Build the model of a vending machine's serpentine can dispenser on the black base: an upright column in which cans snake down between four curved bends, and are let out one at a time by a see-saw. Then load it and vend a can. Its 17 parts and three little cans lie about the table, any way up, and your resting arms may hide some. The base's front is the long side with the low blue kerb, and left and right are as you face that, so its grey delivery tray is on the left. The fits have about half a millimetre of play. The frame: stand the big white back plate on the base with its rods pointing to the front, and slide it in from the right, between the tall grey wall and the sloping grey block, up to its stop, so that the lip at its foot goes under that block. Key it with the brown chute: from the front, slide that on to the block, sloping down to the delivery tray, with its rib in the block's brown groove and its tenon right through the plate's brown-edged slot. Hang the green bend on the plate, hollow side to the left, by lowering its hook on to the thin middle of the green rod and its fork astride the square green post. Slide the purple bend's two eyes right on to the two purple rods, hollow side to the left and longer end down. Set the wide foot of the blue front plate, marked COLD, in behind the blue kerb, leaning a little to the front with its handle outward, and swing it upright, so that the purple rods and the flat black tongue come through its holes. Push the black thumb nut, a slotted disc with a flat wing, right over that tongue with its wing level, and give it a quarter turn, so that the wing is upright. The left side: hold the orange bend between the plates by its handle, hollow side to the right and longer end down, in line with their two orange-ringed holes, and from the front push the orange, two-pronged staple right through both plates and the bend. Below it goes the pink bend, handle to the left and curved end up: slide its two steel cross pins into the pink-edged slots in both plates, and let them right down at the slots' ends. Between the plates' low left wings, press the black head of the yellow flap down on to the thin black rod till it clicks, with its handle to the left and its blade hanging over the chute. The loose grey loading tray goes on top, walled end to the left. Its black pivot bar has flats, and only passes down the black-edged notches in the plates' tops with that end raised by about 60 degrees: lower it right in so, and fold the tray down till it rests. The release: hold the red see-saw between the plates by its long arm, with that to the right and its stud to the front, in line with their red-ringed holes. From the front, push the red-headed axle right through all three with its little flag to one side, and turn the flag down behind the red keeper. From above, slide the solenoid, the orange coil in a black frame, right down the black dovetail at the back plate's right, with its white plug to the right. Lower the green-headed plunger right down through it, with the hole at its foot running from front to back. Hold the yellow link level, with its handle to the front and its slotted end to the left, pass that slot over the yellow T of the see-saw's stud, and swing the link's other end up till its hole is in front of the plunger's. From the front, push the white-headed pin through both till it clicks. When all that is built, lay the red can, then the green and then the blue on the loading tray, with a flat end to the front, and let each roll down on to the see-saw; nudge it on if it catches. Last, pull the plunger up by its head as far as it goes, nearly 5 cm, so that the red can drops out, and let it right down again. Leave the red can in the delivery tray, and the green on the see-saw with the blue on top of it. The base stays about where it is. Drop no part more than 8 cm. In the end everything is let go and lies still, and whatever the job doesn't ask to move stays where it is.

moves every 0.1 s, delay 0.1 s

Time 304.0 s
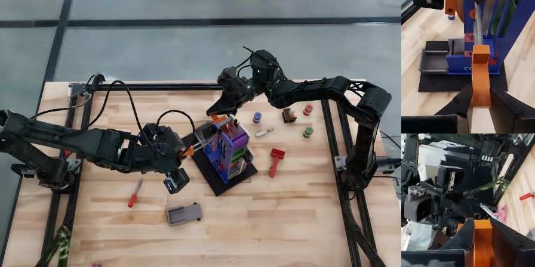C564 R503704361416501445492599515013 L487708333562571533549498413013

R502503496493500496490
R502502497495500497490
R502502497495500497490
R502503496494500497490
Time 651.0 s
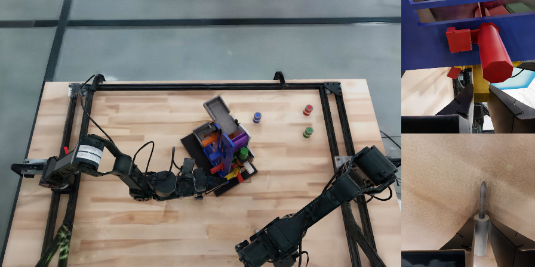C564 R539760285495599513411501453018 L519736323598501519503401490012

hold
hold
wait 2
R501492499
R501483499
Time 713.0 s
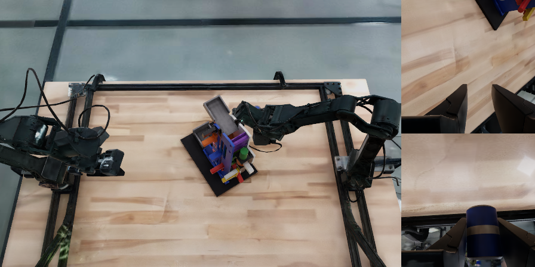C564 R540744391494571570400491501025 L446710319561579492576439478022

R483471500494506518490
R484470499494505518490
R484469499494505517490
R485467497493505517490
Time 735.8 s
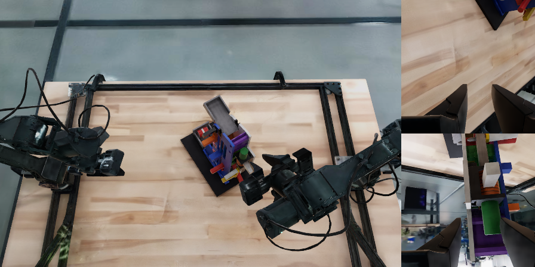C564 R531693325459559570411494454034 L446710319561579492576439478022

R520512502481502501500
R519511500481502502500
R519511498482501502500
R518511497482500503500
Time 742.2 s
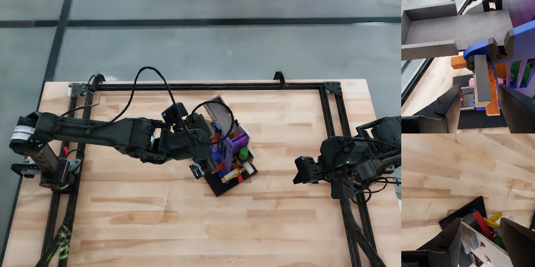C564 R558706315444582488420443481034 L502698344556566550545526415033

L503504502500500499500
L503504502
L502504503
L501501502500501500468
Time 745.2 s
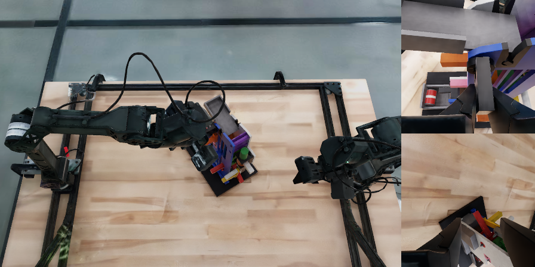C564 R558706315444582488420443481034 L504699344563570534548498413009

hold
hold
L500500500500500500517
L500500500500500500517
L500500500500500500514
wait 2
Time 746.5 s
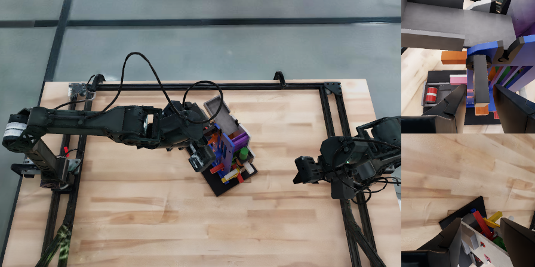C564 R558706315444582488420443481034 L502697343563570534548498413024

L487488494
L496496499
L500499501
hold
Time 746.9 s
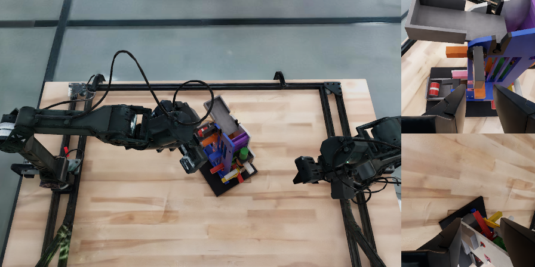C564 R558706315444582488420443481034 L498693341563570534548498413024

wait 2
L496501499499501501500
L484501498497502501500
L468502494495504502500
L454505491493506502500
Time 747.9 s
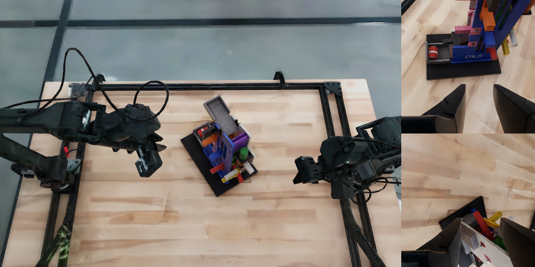C564 R558706315444582488420443481034 L471697335563576516538487409024

L444528485490508503500
L453527486492507502500
L465522489494505501500
L480515493496503501500
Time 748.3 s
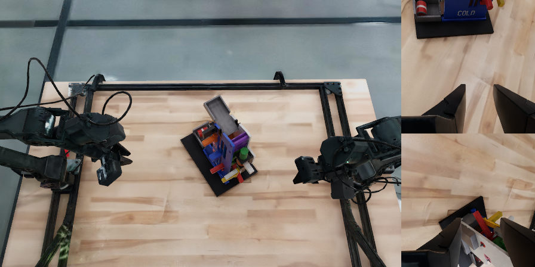C564 R558706315444582488420443481034 L450707329561579500530476408024

L492506497
L498501499
hold
hold
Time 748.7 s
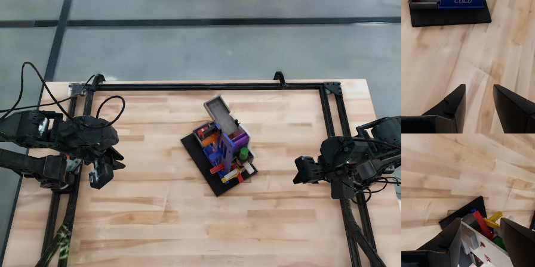C564 R558706315444582488420443481034 L446710327561579497529474408024

hold
hold
hold
hold
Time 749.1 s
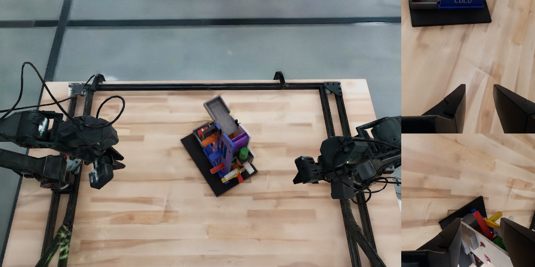C564 R558706315444582488420443481034 L446710327561579497529474408024

hold
hold
hold
hold
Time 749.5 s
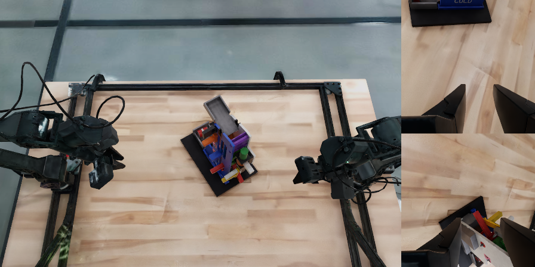C564 R558706315444582488420443481034 L446710327561579497529474408024

hold
hold
hold
hold
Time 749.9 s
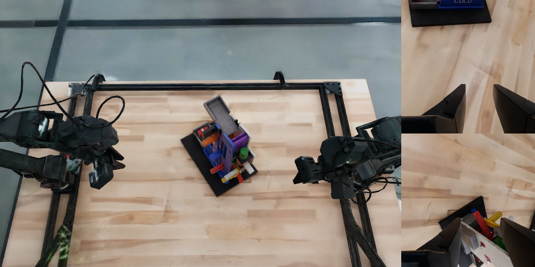C564 R558706315444582488420443481034 L446710327561579497529474408024

done
